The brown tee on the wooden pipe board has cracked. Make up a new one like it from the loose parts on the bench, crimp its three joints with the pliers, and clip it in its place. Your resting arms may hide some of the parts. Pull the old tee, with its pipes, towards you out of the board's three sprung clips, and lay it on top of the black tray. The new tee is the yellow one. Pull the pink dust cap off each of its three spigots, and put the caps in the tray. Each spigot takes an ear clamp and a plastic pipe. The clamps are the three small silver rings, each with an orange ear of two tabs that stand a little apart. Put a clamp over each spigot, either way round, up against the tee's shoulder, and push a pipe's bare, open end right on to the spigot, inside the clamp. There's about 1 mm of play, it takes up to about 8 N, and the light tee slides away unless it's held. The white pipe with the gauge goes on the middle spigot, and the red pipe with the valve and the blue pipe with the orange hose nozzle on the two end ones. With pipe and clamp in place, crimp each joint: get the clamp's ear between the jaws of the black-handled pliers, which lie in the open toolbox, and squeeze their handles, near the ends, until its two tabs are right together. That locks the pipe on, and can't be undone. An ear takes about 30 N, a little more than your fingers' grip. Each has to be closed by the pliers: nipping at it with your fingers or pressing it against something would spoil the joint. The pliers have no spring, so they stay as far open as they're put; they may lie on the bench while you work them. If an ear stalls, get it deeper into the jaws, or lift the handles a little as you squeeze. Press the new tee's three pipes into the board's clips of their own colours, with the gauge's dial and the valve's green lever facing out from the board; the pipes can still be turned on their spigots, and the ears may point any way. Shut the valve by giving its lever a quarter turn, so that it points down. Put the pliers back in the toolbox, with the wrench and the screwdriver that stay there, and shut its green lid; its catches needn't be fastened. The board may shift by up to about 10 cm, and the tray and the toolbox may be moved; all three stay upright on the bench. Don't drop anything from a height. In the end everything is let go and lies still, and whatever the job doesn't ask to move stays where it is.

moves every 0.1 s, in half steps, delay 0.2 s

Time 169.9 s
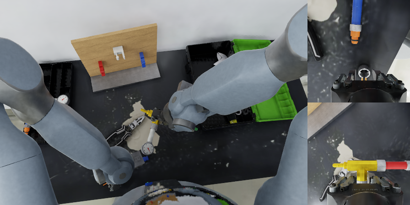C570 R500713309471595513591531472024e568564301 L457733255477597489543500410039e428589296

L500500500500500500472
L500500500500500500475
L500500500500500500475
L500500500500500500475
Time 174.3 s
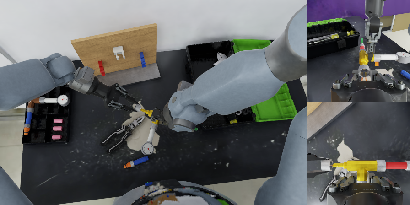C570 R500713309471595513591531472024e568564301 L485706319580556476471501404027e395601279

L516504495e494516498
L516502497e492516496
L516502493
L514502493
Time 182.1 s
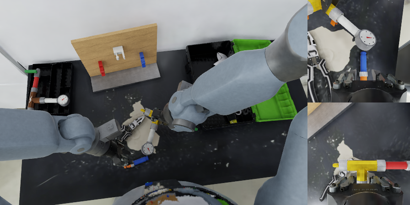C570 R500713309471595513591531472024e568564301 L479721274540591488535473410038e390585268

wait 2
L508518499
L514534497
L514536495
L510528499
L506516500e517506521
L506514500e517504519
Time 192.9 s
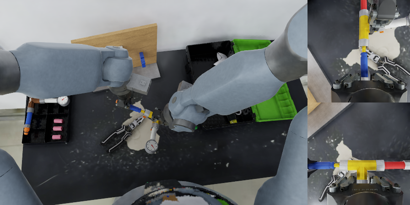C570 R501714309472595513591531472024e568564302 L477706321503600499472500404017e423567283

R496498502 L508500497
R496498502 L508500497
R496498502 L508500497
R496498502 L508500497
R498498502 L508500497
R498498502 L508500497
L508500497
L506500496
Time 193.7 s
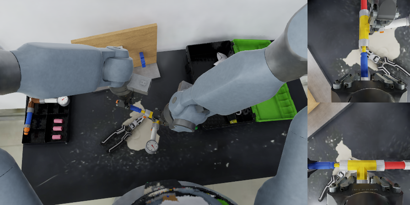C570 R501714309472595513591531472024e568564302 L477706321503600499472500404017e423567284

R506502498
R506502498
R506502498
R506502498
R506502500 L504502498
R504502500 L506502498
L512504497
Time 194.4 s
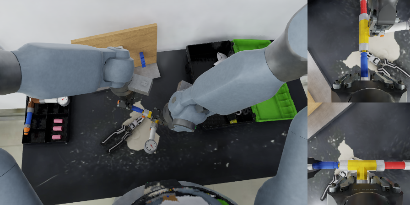C570 R500713309471595513591532473024e568564302 L478706320503600499471500404017e423567284

L516506495
L518506495
R496498502 L516504493
R496498502 L510502495
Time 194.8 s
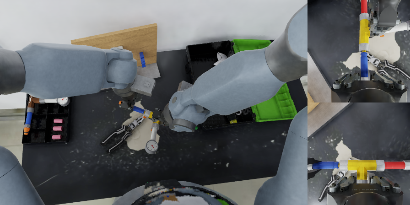C570 R501714309472595513591531472024e568564302 L480707320503600499472500404017e424568285

L508502497
L512504497
L510504497
L504502498
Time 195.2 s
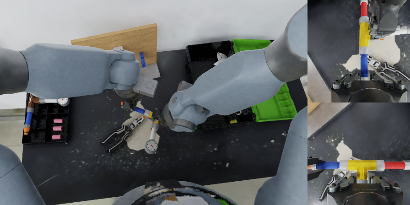C570 R501713309471595513591531472024e568564302 L482707319503600499472500404017e425568285

L500500500
L494498502
L494498502
L496498502
hold
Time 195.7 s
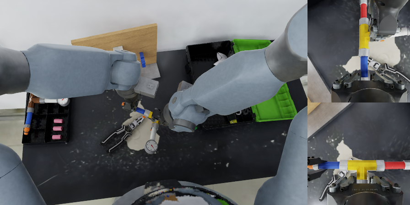C570 R500713309471595513591531472024e568564302 L482708319503600499471500404017e425568285

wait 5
L498500500500500502540
L498500500500500502540
L500500502500500500540
L500500504500500500520
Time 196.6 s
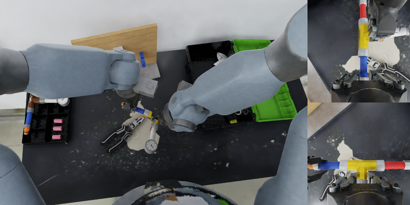C570 R500713309471595513591531472024e568564302 L482708319503600498471499404032e425568285

L500500504502498500507
hold
hold
hold
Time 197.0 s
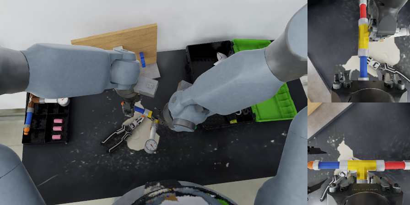C570 R500713309471595513591531472024e568564302 L482708319503600499472500404061e425568285

hold
L496470502498500498500
L494440504
L493424510500498496500
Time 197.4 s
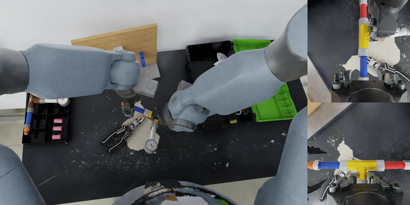C570 R500713309471595513591531472024e568564302 L481707319503600498472499404061e425567285

L500454506
L483476511493494484500
L469480516486490473500
R500500504494516500490 L450478535484484471500
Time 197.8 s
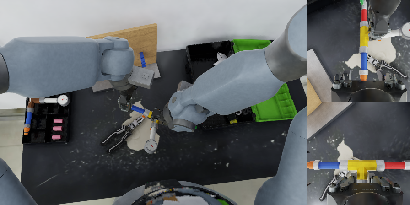C570 R500713309471595513591531472024e568564302 L481695319510599495472498404061e418563278

R498500508488532499490 L456480531484486471500
R489498513488536499490 L454482533482486471500
R487498515490534499490e531532514 L456482533482486471500
R489498513490534501490e535536516 L470490526491490483500
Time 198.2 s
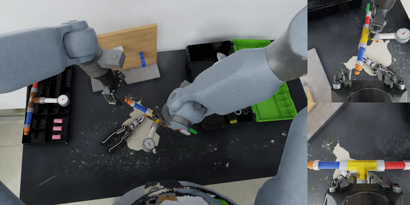C570 R501714309474596512586528457024e570566302 L473691323529594485479491403061e407568274

R489498511488536501490 L485498515498496496500
R489498511488536499490
R487498515490536499490
R489498513490536499490
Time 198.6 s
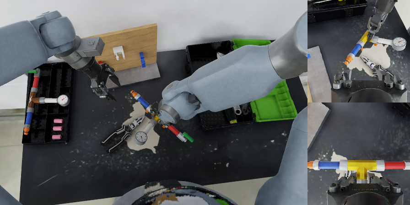C570 R500714311478597510572522434024e574571305 L468689326540590482484487402061e401574273

R489498513490536499490
R489498513492536500490
R489498515492536500490
R489498513492536500490e482496503
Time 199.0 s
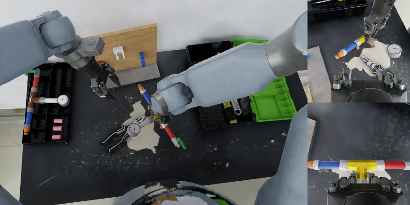C570 R500714313483598507552516416024e575575307 L468689327540590481483487402061e402574274

R489498515492538500490e470486500
R491496517494536498490
R495498518494536496490
R489498513494536498490e468488500
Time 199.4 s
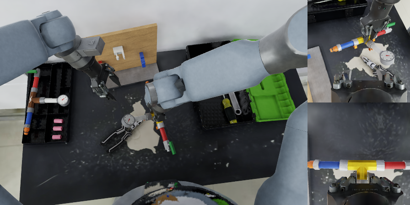C570 R499714315487599505523508403024e572575307 L468689327540590481483487402061e402574274

R489498513494536498490e456476495
R493496520496534496490
R495498520496536496490
R491500515494536496490e464488496
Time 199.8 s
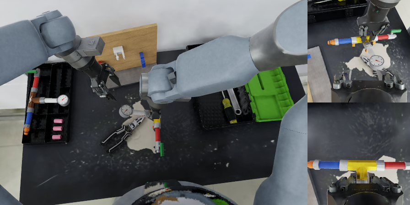C570 R498714316490599503500503400024e567574307 L468689327540590481483487402061e402574274

R487500511494536498490e454480493
R493496518500520498490 L508520497
R499498514502506498490 L516536493
R498500504 L517540487
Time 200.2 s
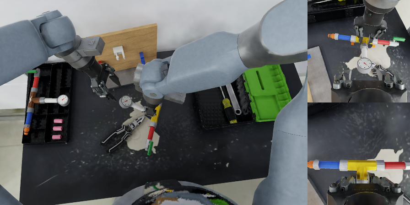C570 R497714318493600501475499403024e562572307 L469690327540590482483487402061e402574274

L515532489
L508522493
Re488488493 L508518495
Re486486493 L506516494
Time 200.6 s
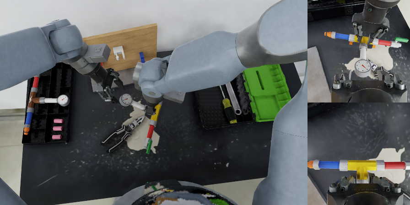C570 R497714319494600501474500403024e560572307 L472697325540590481483487402061e403577277

R498498504 L506514494
R498498504 L506512494
L506512496
L504512494
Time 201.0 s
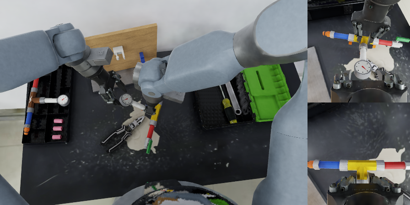C570 R497714319494600501474500403024e559571306 L473699325540590482483487402061e403578278

L504510496
L504510496
L502508496
L502504496
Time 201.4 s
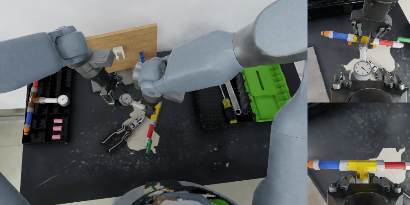C570 R497714319494600501474500403024e559571306 L474701325540590481483487402061e404579279

hold
hold
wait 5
L500500506502506498500
L501502510502514496500
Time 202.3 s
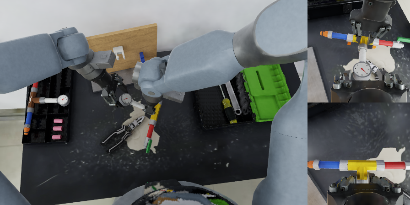C570 R496714319494600501474500403024e559571306 L474702324540590481483487402061e404579279

L500502508500508498500
L498500508
hold
hold
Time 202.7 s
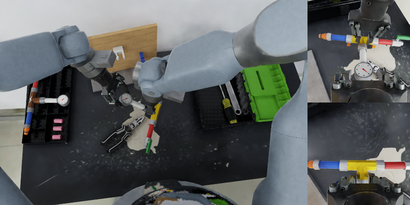C570 R496714319494600501474500403024e559571306 L474702325540589480477488403061e405580280

hold
L500500500500500498460
L500500500500500498460
L500500500500500500460
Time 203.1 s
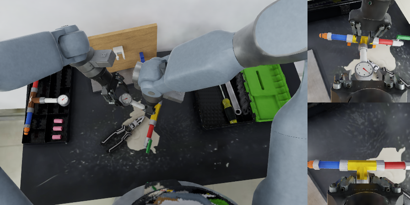C570 R496714319494600501474500403024e559571306 L474702325540589480478488403056e405580280

L498500502500500500460
L498500502500500500460
L498500500500500500460
L496510502501502488490
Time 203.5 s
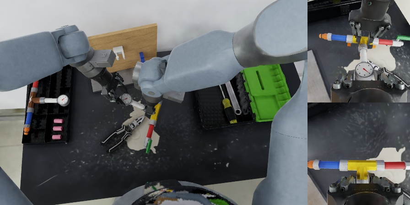C570 R496714319494600501474500403024e559571306 L474702325540589480477488403044e404581280

L494518504501504476490
L492524503500502470490
L492526503500500472490
L494516502499500484490
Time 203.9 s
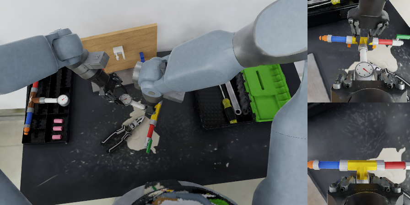C570 R497714319494600501474500403024e559571306 L474704326549584479474492404044e401585279

L494514502499500486490
L496516502501500484490
L496518502499498482490
L496510502501500490490
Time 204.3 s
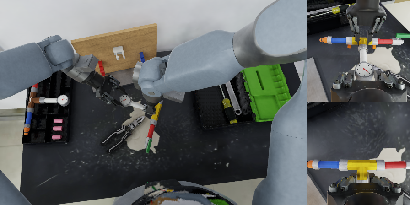C570 R497714319494600501474500403024e559571306 L473708326560577479472495404044e397593279

L496510502500500492490
L498512502501500490490
L498514500499498486490
L498514500499498486490
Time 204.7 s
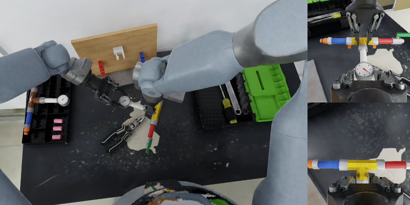C570 R497714319494600502474500403024e559571306 L473710326568571479471498404044e395599279

L498510502501500490490
L498504502
hold
hold
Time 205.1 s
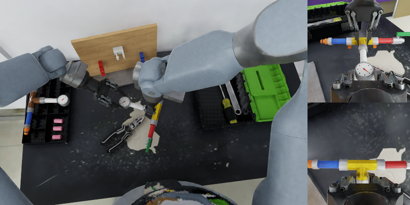C570 R497714319494600502474500403024e559571306 L473712326572566479471500404044e394603279

hold
L498502500500498500517
L498502500500498500517
L500500500500500500515
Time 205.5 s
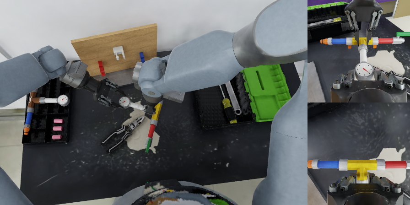C570 R497714320494600502474500403024e559571306 L473712326572566479471500404044e394603279

R506502500 L500500498500500500505
R506502500
R506502500
R506500500
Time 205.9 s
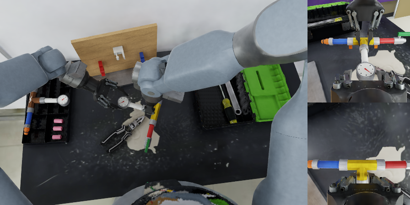C570 R496714319493600502474500403024e559571306 L473712326572566479472501404059e394603278

R504500500 L472470492498494506500
L443440488495488510500
L460446467493478514500
L496472440491470515500
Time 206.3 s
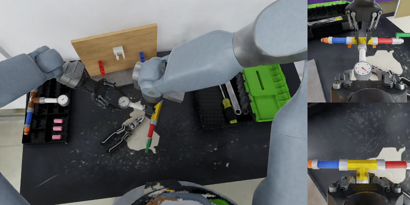C570 R496714320494600502474500403024e559570306 L469708325571567481475498403059e391600275

L515486417489472517500
L515488419489472519500
L510490431489472521500
L504492434489474521500
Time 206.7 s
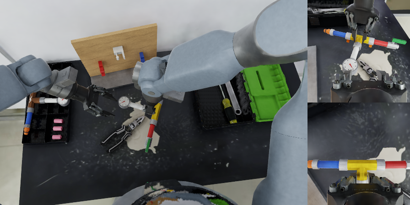C570 R496714320494600502474500403024e559570306 L465703316565576492498491400059e383590260

L497494444491474523500
L493496447490474525500
L491496451492476526500
L489498455492476526500
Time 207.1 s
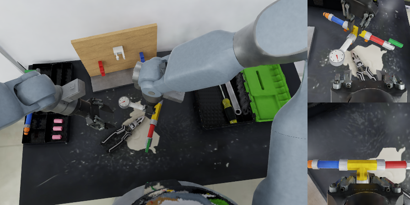C570 R496714320494600502474500403024e559570306 L463703304549587499525485404059e380582250

L487500457494476528500e524450499
L486502461494476528500e535440512
L490500471497488518500
L490502475497490516500
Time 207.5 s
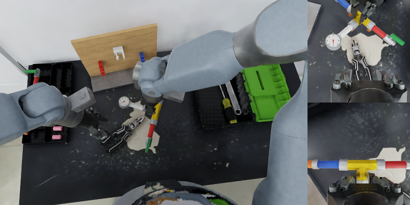C570 R496714320494600502474500403024e559570306 L461703298533594503544487411059e382577247

L485502479499484518500e541450521
L491500477499486518500e554438527
L491502485499492512500
L493502488500494508500
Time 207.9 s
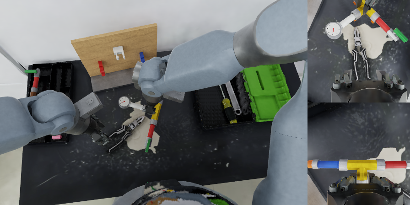C570 R496714320494600502474500403024e559570306 L458703293519598505556493417059e389568251

L491502489499492510500e551454519
L493500486499492512500e568440526
L487500489501492512500
L491502487499492510500
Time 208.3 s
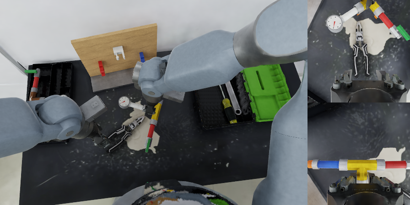C570 R496714320494600502474500403024e559570306 L457703291512599505561497421059e397560255

L493502488500492508500e563458520
L496500494e557462516
L494500496
hold
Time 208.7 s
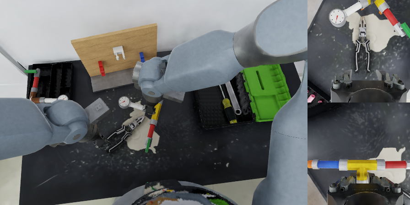C570 R496714320494600502474500403024e559570306 L456703290507600506565500424059e405554257

hold
hold
R501506512500516500490 L500500498498500502460
R501512524498532500490 L498500498500500502460
R502518534498538498490 L500500502500502500463e538478506
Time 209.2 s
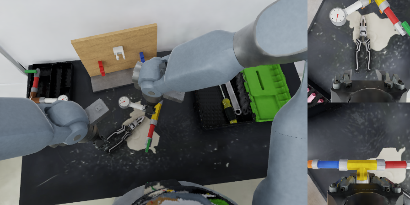C570 R497714320494600501470499405024e559571307 L455703289506600506565500424049e409552258

R500518534500540498490 L500500500500500500483e548472507
R500518534500538498490 L498512504502500498493
R500518532500538498490 L502526506504500494500
R500516532500534498490e505530514 L504550504509498491500
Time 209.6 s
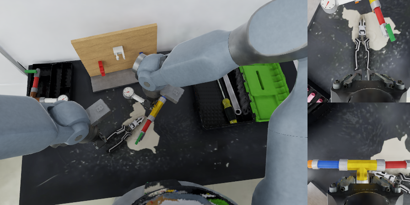C570 R497717325495600501447499415024e558574308 L456704289507600506564500423014e413550260

R500512528500528498490e513534515 L506562506511498489500e477552545
R497510520498524500490 L506562498507500488500e479554543
R495506514500514500490 L502536498502500492500
R494512508502506500490 L500530504502498494500
